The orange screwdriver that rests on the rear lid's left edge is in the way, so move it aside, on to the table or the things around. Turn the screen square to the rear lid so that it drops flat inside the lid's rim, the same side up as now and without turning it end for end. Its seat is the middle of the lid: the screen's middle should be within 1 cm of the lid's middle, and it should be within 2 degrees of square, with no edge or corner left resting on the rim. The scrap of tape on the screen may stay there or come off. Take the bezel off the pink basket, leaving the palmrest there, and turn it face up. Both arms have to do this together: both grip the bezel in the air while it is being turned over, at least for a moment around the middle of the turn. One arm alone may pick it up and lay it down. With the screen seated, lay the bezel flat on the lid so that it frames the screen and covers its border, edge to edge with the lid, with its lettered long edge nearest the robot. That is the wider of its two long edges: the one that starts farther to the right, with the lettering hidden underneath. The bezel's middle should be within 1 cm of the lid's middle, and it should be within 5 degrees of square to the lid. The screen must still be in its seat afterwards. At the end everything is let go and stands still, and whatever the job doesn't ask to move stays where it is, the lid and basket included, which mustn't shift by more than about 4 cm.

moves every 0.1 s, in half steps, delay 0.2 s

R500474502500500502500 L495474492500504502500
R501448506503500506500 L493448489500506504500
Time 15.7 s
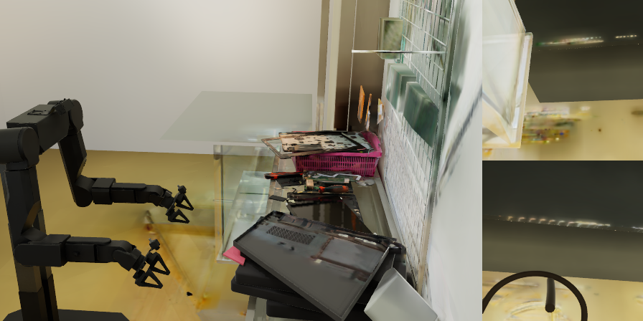C520 R435755645582555484489488401099e318730650 L445757775581558499490513401100e330730794

R505406508502500502500 L492406481502510500500
R509380505502500502500 L490388477502514502500
R513362505502500500500 L492372477502516500500
R514356501502500498500 L492366479504516500500
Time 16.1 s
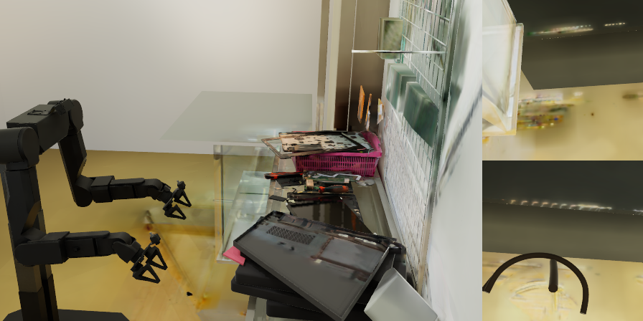C520 R433745647576563486490490401099e321730649 L441747771576565495483511402100e332730794

R510360499502500500500 L497358474502516498500
R508360497500500500500 L495358472502516496500
R508360497500500500500 L491364473504516498500
R506364497502502500500 L489368471504518498500
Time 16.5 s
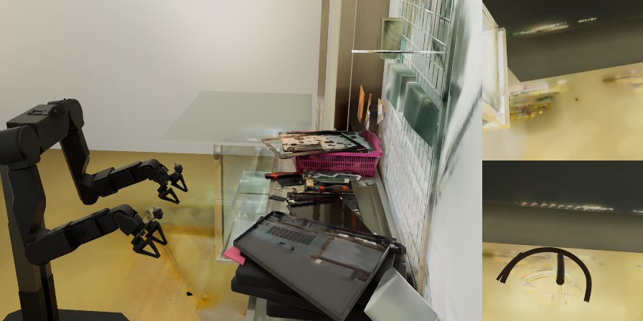C520 R434722649571569488491492401099e331726646 L438725766570570487473510404100e339728797

R506366497502502500500 L491366473504516498500
R504368500502502502500 L490370475504516500500e629364668
R501368486482496506500e605164198 L488370477504516500500
R492372485483498512500e594164304 L482380502524516500500
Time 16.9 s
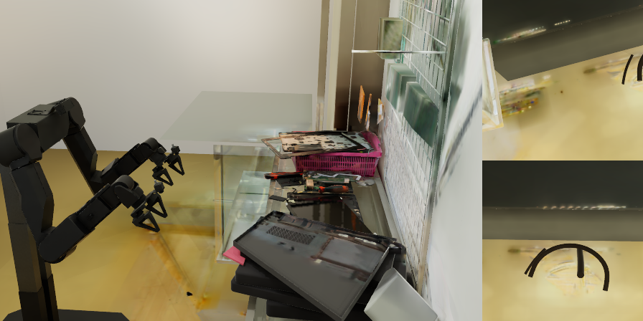C520 R435698652569573494489502401099e348707630 L435702757563573474461500408100e357714806

R487374495487498515500e572206398 L480378482518522498500e612266599
R491368495489498509500e544260453 L474386462506522503500
R500372496492500505500 L480386478510516501500
R499390506497500508500 L480386480506514503500e540334514
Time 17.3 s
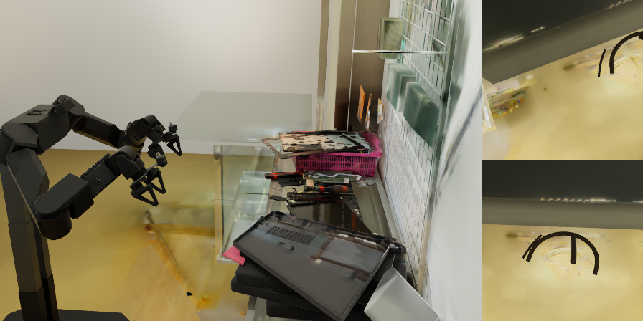C520 R434672650562578491489497401099e362656600 L432679753557578473451506413100e380673832

R500388504499500508500 L482386482506514501500
R506374497500502504500 L484386483504514502500
R508378497501504506500 L486390483503512506500e502368496
R508382499501504508500 L494386484504508504500e493368491
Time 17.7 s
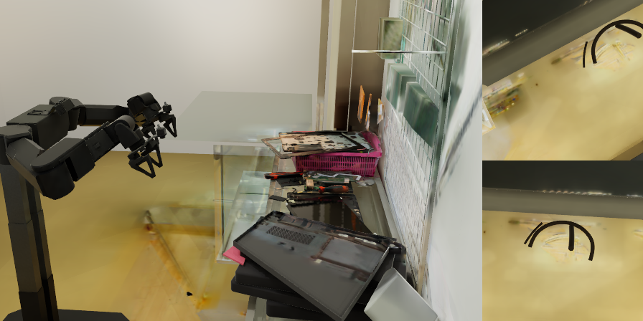C520 R432651653555583494492498400099e363626600 L426657747547582467439504421100e388643833

R511378505501502506500 L496382484504508502500
R511378507501502506500 L492386477501510506500
R511392505500504504500 L493402475501510506500
R510404501500506502500 L498410480502506504500e478406480
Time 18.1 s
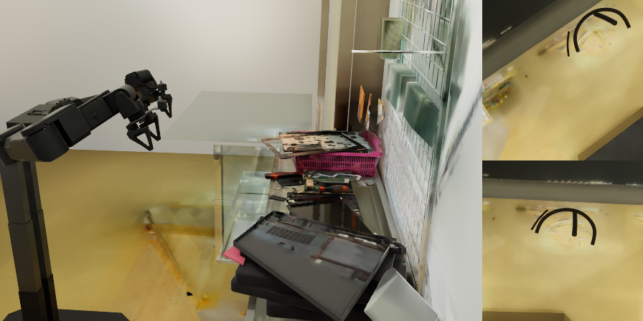C520 R432626653547588496491500400099e357601605 L422633742538586465431501428100e386618830

R506436501500504504500 L501438488500502504500e479430486
R508454499e483450530 L505454491500500500500
R506478501 L502482498
R506486501 L502494496
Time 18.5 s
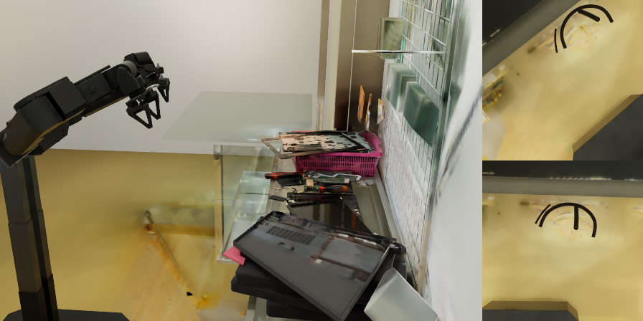C520 R432616654544590496490501401099e353590610 L421621740536586464429500430100e384607828

R505494506
R503496506
R503496506
R503496506
R502496504
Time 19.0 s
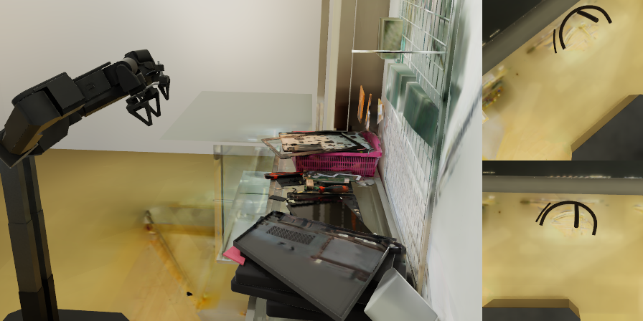C520 R433614653545589496489501401099e352588612 L421621740535587464429500430100e384606827

R502496502
hold
hold
B505500499
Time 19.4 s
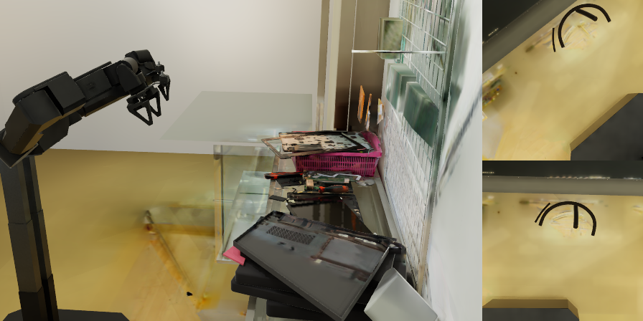C520 R433614654545589495489500401099e353588612 L421621740535587464429500430100e384606827

B510500499
B515499500
B519499500
B520499500
B520499500
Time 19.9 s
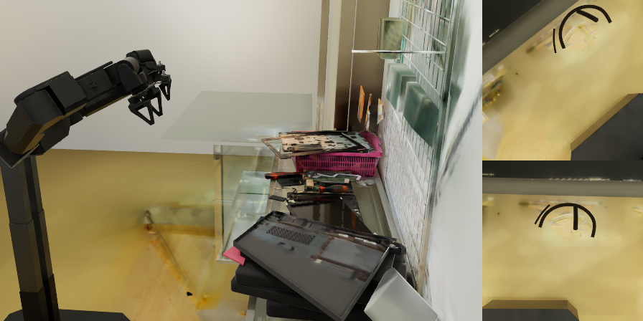C520 R435614654545589495489500401099e355588612 L423621739535587464429500430100e386606827

B520499500
B520498500
B520498500
B521498500
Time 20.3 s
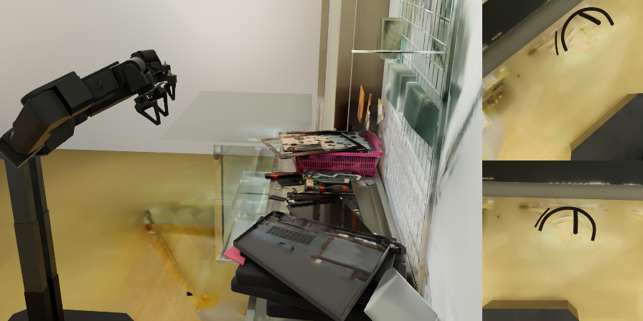C520 R441614653545589495489500401099e360588611 L429621739535587464429500430100e392606826

B521498500
B521498500
B520498500
B520498500
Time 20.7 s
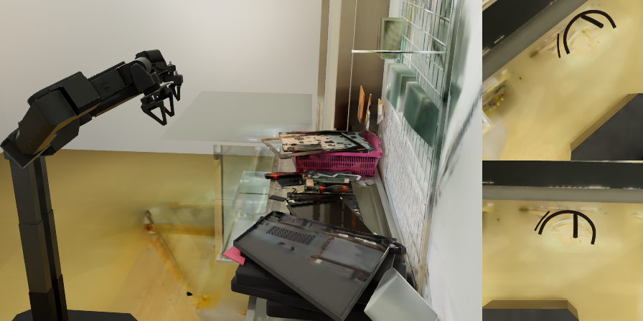C520 R445614652545589495489500401099e364588611 L433621738535587464429500430100e396606826

B520498500
B520498500
B520498500
B520498500
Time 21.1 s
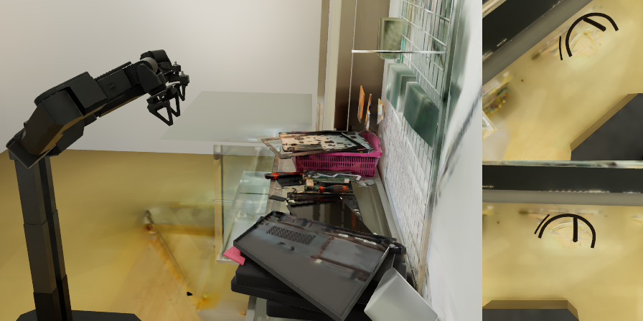C520 R450614652545589495489500401099e369588610 L438621738535587464429500430100e401606825

B520498500
B521497500
B521497500
B521497500
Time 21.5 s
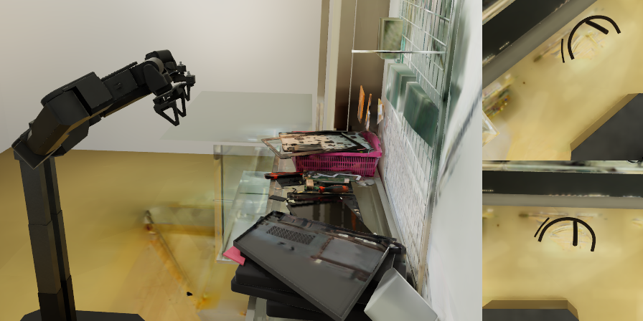C520 R454614651545589495489500401099e374588609 L442621737535587464429500430100e406606824

B521498500
B520498500
B520498500
B520498500
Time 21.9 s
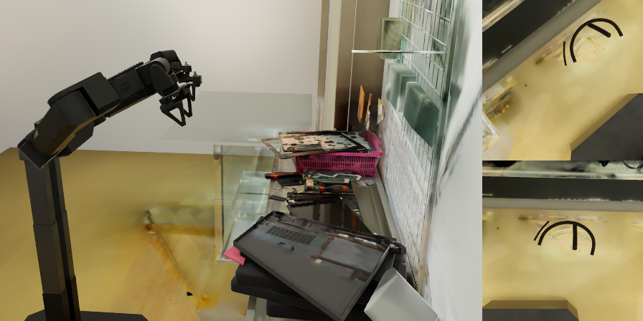C520 R459614650545589495489500401099e379588609 L447621736535587464429500430100e410606823

B520498500
B520498500
B520498500
B520498500
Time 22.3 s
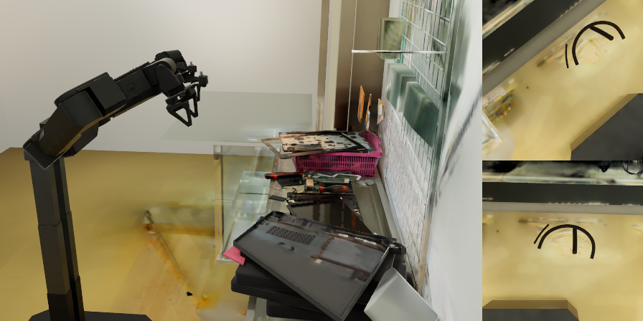C520 R464614650545589495489500401099e384588608 L452621736535587464429500430100e415606823

B520498500
B520498500
B521498500
B521498500
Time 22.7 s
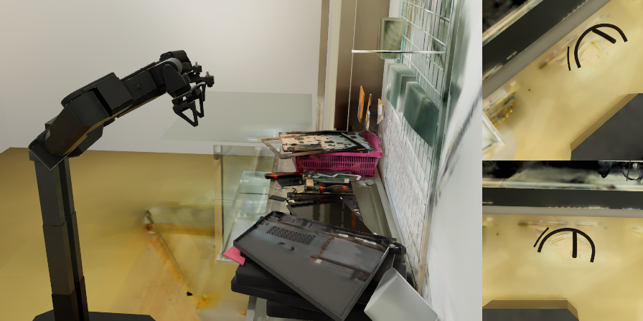C520 R469614649545589495489500401099e389588607 L458621735535587464429500430100e421606822

B521497500
B520497500
B520497500
B520498500
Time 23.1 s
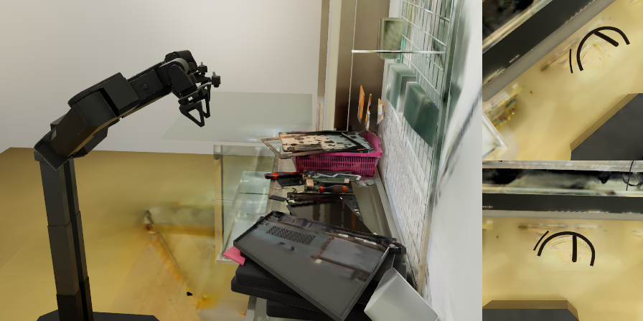C520 R474614648545589495489500401099e393588607 L462621734535587464429500430100e425606822

B520498500
B520498500
B520498500
B520498500
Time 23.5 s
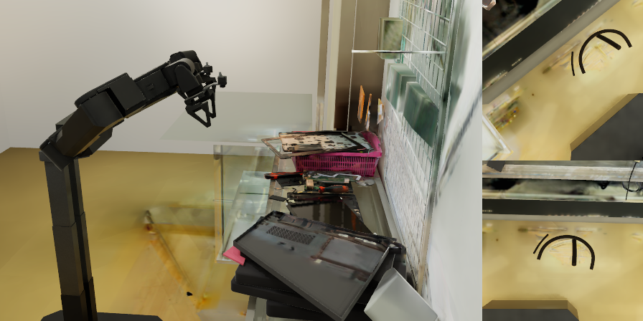C520 R479614648545589495489500401099e399588606 L467621733535587464429500430100e430606821

B521498500
B521498500
B521498500
B520498500
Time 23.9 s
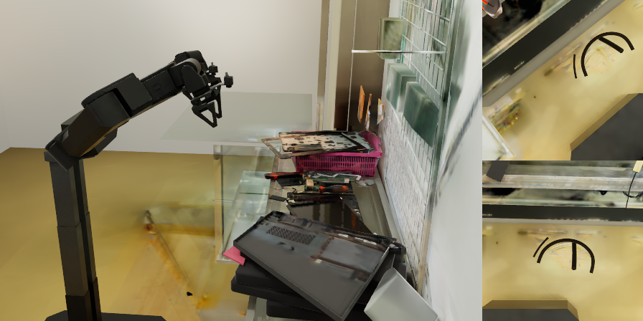C520 R483614647545589495489500401099e403588605 L471621733535587464429500430100e434606820

B520498500
B520498500
B520498500
B520498500
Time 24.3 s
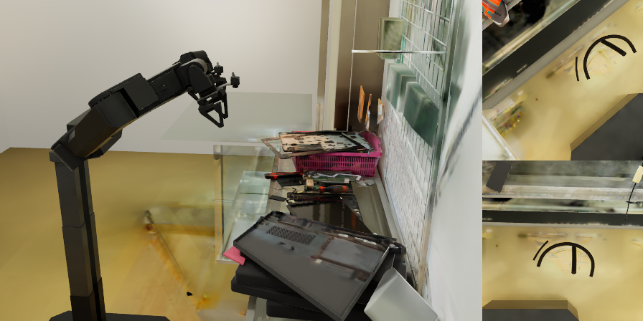C520 R488614646545589495489500401099e408588605 L476621732535587464429500430100e439606820

B520497500
B520497500
B520497500
B521498500
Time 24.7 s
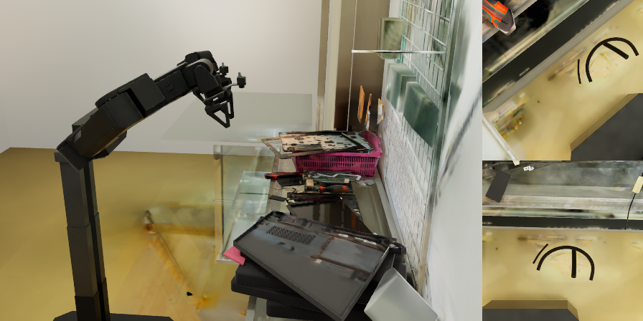C520 R493614646545589495489500401099e412588604 L481621731535587464429500430100e444606819

B521498500
B521498500
B520498500
B520498500
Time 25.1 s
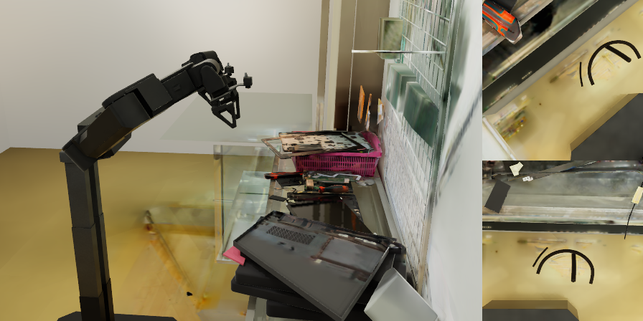C520 R498614645545589495489500401099e417588603 L486621731535587464429500430100e449606818

B520498500
B520498500
B520498500
B520498500
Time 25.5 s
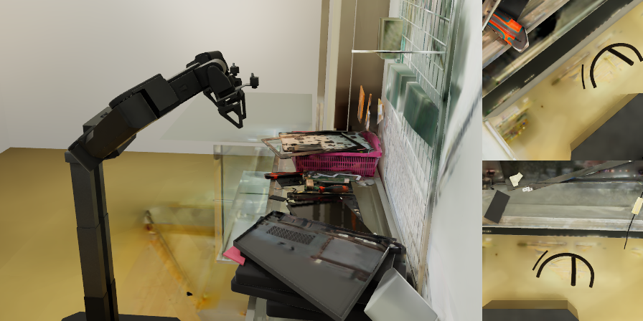C520 R502614644545589495489500401099e422588603 L491621730535587464429500430100e454606817

B520498500
B521498500
B521498500
B521498500
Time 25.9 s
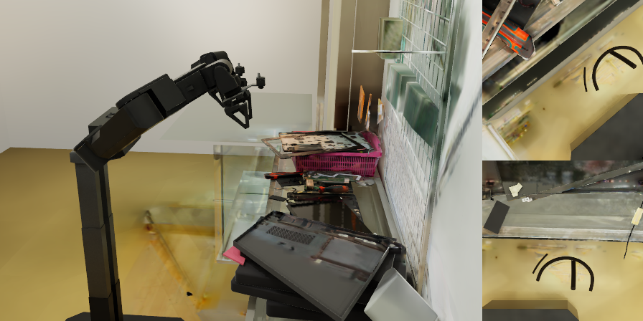C520 R507614644545589495489500401099e427588602 L495621729535587464429500430100e458606817

B520497500
B520497500
B520497500
B520498500
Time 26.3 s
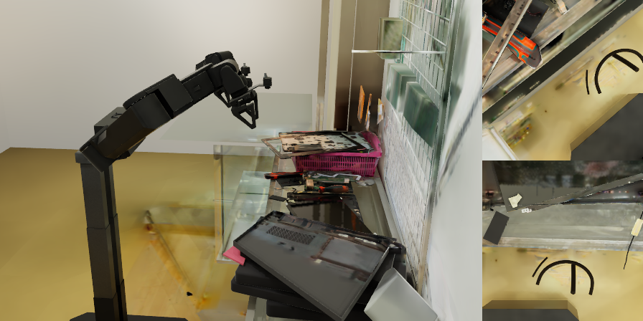C520 R513614643545589495489500401099e432588601 L501621729535587464429500430100e464606816

B520498500
B520498500
B520498500
B521498500
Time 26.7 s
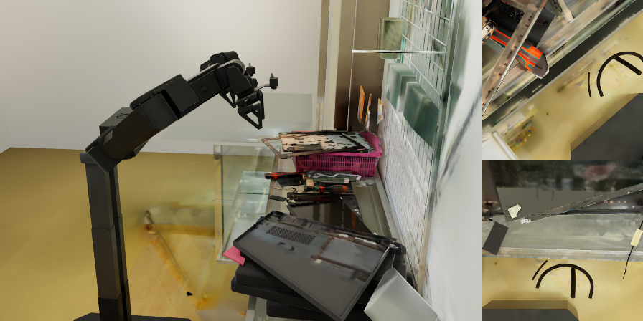C520 R517614642545589495489500401099e436588601 L505621728535587464429500430100e468606815

B521498500
B521498500
B520498500
B520498500
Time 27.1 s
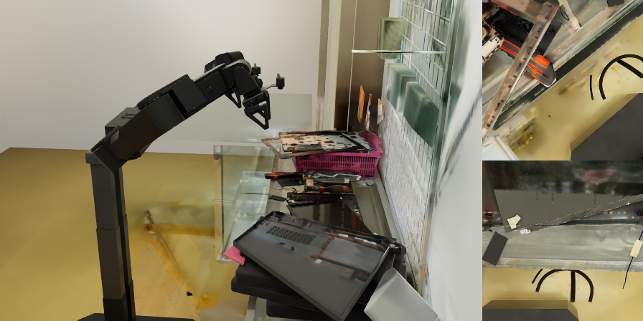C520 R522614642545589495489500401099e441588600 L510621727535587464429500430100e473606815

B520498499
B520498500
B520498500
B520497500
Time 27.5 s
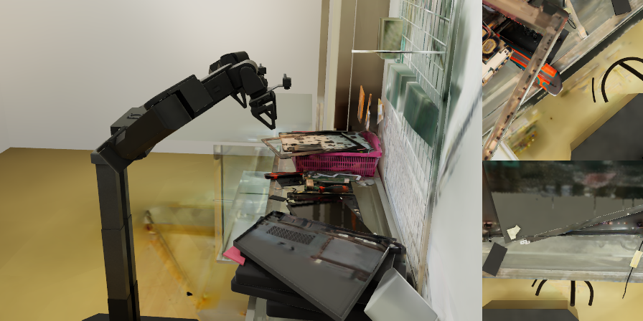C520 R526614641545589495489500401099e446588599 L515621727535587464429500430100e478606814

B520497500
B521497500
B521498500
B521498500
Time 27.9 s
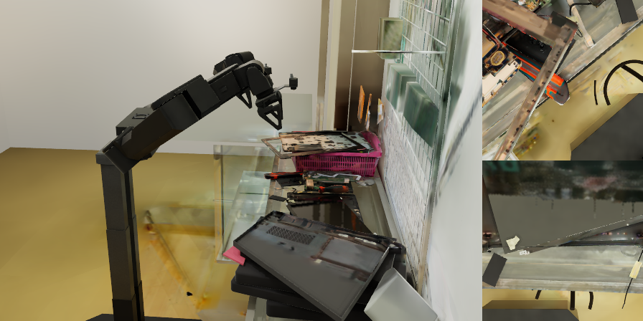C520 R532614640545589495489500401099e451588598 L520621726535587464429500430100e483606813

B521498500
B520498500
B520498500
B520498500
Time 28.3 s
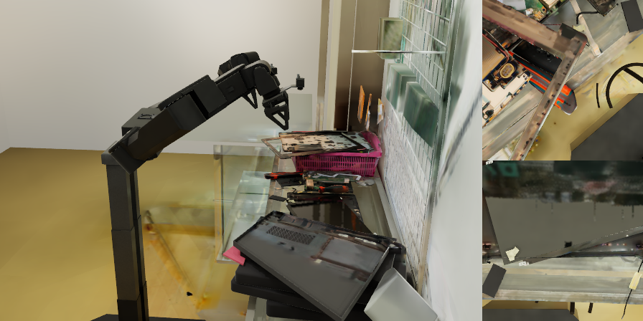C520 R536614640545589495489500401099e456588598 L524621725535587464429500430100e487606813

B520498500
B520498500
B520498500
B520498500
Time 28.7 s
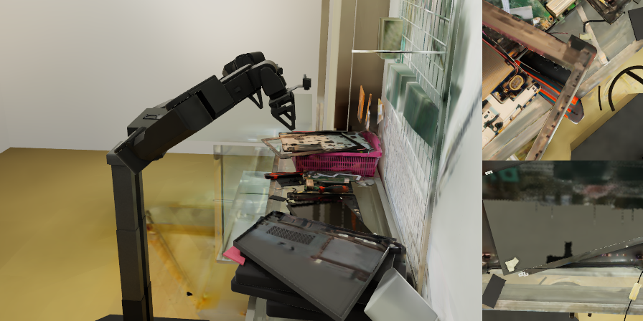C520 R541614639545589495489500401099e460588597 L529621725535587464429500430100e492606812

B520498500
B520498500
B520498500
B521497500
